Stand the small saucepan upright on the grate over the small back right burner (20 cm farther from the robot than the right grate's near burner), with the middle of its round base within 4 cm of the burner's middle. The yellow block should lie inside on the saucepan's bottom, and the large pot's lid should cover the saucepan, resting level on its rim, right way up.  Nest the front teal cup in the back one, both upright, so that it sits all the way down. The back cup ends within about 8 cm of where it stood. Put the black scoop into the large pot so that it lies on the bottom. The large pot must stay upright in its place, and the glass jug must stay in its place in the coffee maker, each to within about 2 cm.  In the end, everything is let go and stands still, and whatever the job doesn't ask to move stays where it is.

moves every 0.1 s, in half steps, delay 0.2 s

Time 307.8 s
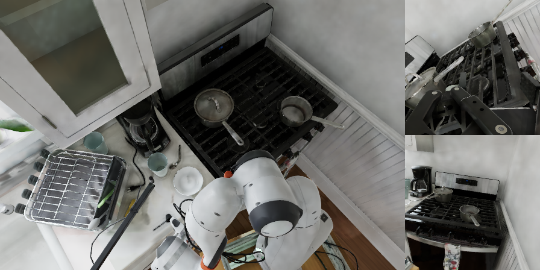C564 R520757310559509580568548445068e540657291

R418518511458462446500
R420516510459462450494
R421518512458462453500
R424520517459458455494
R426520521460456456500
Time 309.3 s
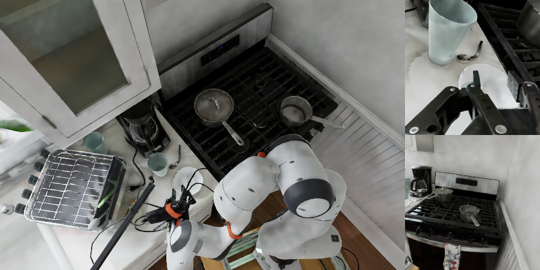C564 R478765322484547587585462537040e566651301

R463492520483440494500
R462488518480440498500
R465482519480440502500
R465478519480438505500
R463472524479430508500
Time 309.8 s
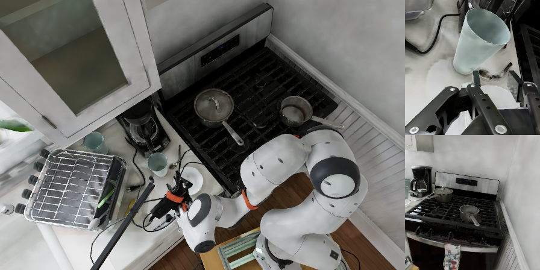C564 R471765328456555571563463568040e587655311

R462470530478424511500
R461464540479420515500
R459458545479420519500
R464460540482430520500
R465462535486440520500
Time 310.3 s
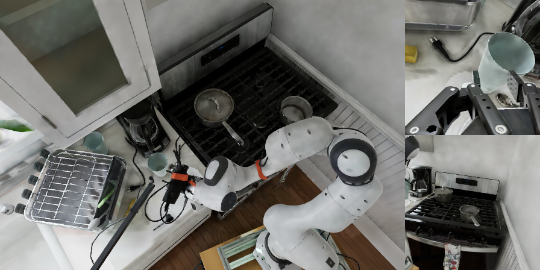C564 R465761333427560534525478594040e606666320

R467472522490456515500
R468480512496466512500
R474486504498478508500
R482492501500486504500
R489496502501492502500
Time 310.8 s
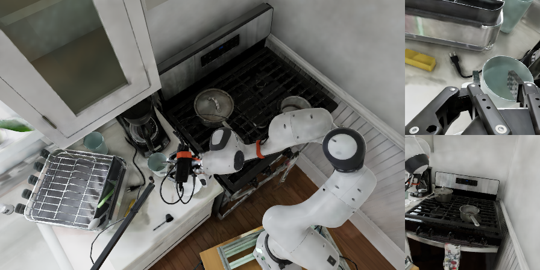C564 R461756338416554508501486599040e608676328

R494498501
R497500502
R498500504
R498500504
R498500504
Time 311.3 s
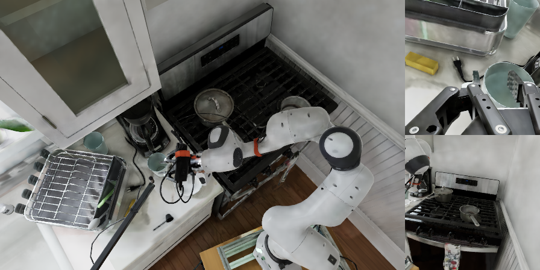C564 R460756338416553506499486599040e607676329

hold
hold
hold
hold
hold
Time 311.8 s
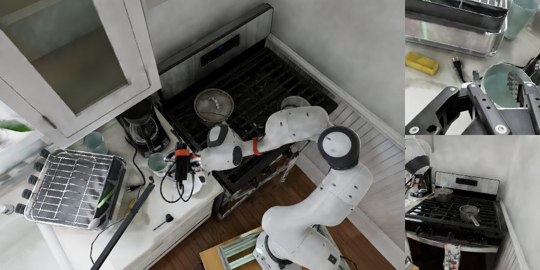C564 R460755339416553506498486599040e605677330

hold
R491518501
R479534501
R463552501
R450562502
R447558501
R450552502e486592555
R461536505496502505500e498582543
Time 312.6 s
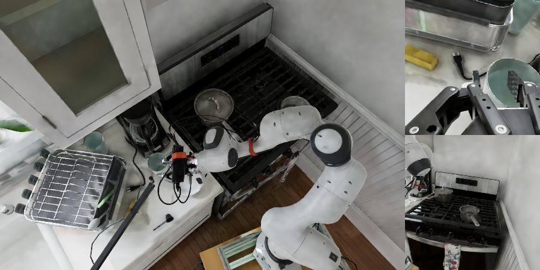C564 R456764338417555505496485599040e602681334

R473524505496502505500
R482512506496504505500
R487504505498504504500
R490500503
R493498504
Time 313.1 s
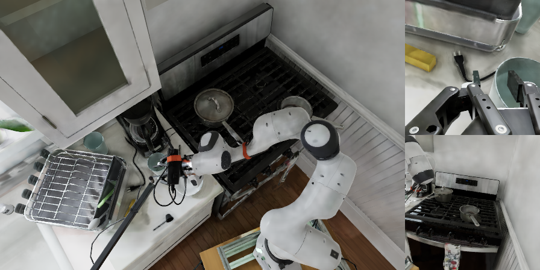C564 R451770338416554504496485599040e600690340

R493500504498506501460
R493500504497506499460
R494498501498504501463
R496498498498502501474e507512503
R498474497498500501483
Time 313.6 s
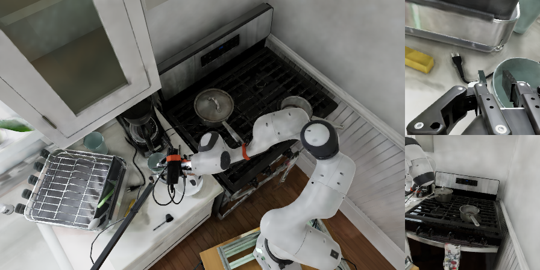C564 R451770339416554505497486599017e600692340

R498450497498498501491
R492416498499484505492
R487392498498472508492
R476380510500462516492
R460378519503458524492
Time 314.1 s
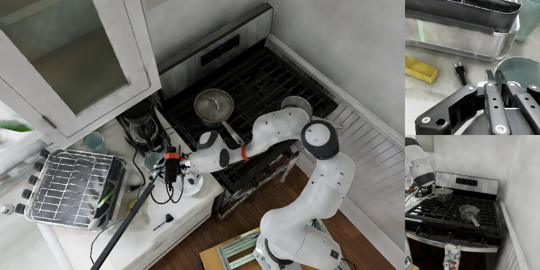C564 R448761338413550499493490599008e598691341

R441392538506472529493
R427408553507488535493
R427428562504502535493
R431440564501508537493
R446458558498510532493
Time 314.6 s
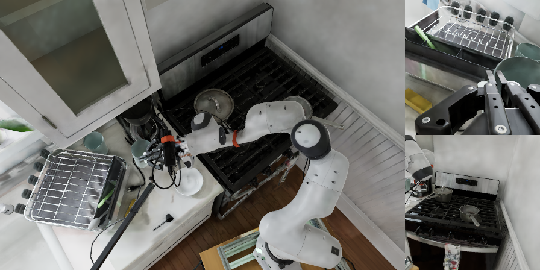C564 R438741345407534488482483597008e591691342

R458468546498508527493
R472478528499504517493
R483484515500502512493
R491486508501500506493
R493486504
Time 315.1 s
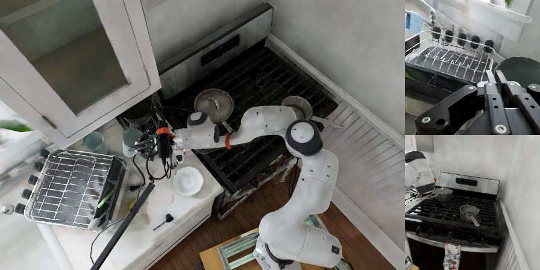C564 R431737352403521493489484598008e591706347

R495486503
R497486502
R498490501
R500496500
hold
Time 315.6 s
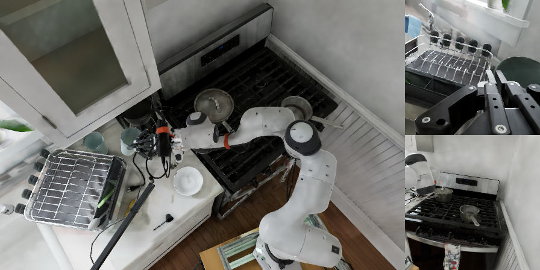C564 R430735353402520493489482598008e590708347

hold
hold
hold
hold
hold
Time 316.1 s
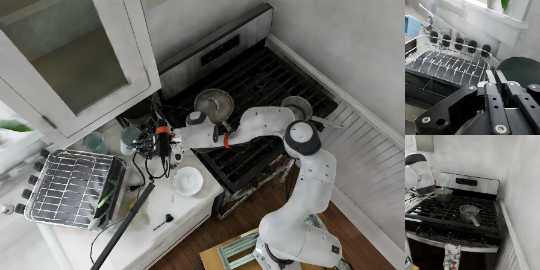C564 R430735353402520493490482598008e590708347

R477502504503502501493
R451508511507504503493
R421510517508508505493
R399514523506512506493
R392510525503516505493
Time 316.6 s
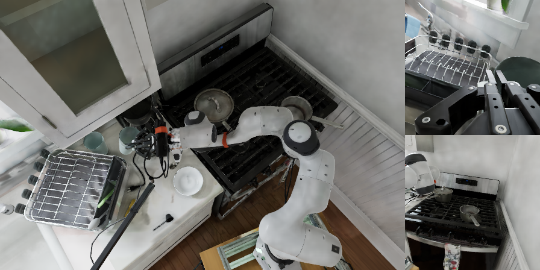C564 R426736354402520495490480597008e586709347

R391508528501518506493
R395500535499522503493
R400494539498524501493
R405484543492528498493
R406478545487532494493
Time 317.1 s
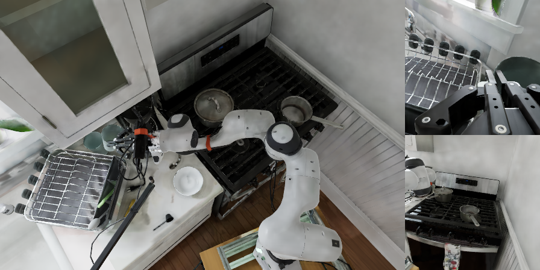C564 R406735357402519505501479598008e572715348

R407482546480530493493
R407490544478528494493e411490476
R419516539479520492493e415486474
R430536535484516489493
R448556531490514480493
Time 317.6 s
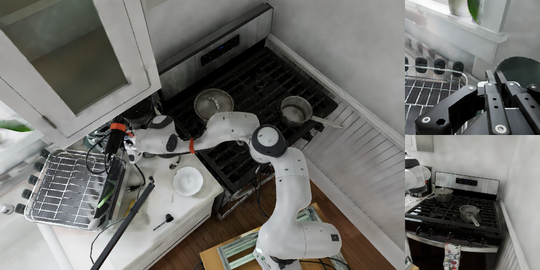C564 R389729362404522519516488598008e558715345

R462566525495514473493
R469572523499514468493
R472572519504512463493
R470576520504510460493e447458466
R469582518505510457493
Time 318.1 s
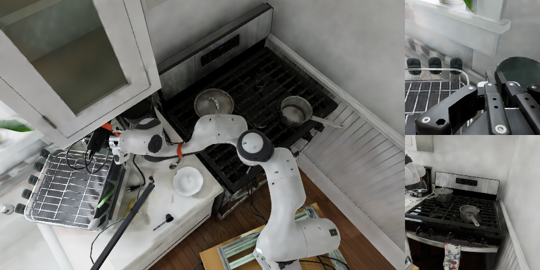C564 R380737364409533523522493597008e547713340

R472590519504510460493
R475594517505512462493
R487606517504512472493
R496618516504512479493
R503622517502512485493
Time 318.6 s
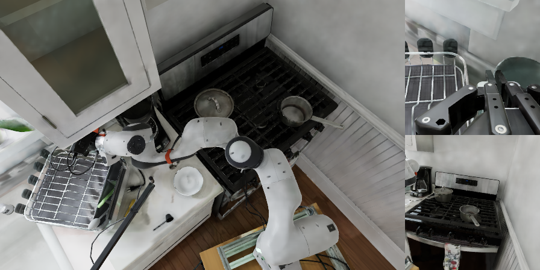C564 R373746365418549529527489596008e538710335

R506622518500514488493
R506606515499512491493
R505592509499510491493e480522491
R506574506499508491493e486516492
R506560506499506491493
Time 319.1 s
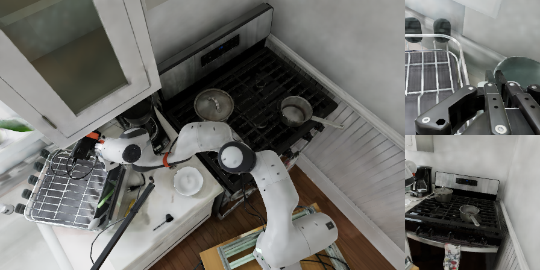C564 R372758367421551535533487594008e534712333

R508550505499504491493
R509548507499502491493
R511550507499502491493
R512550504499502491493
R511546503499502491493
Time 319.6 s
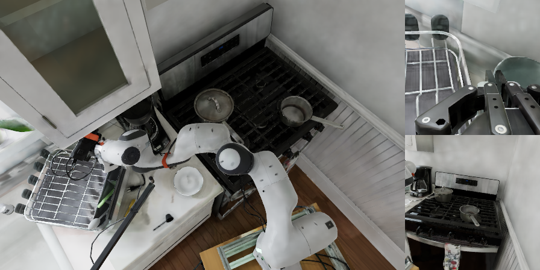C564 R372760367422551536534487593008e533713332

R506534499499500494493
R502520496
R502514496
R502514496
R502514496
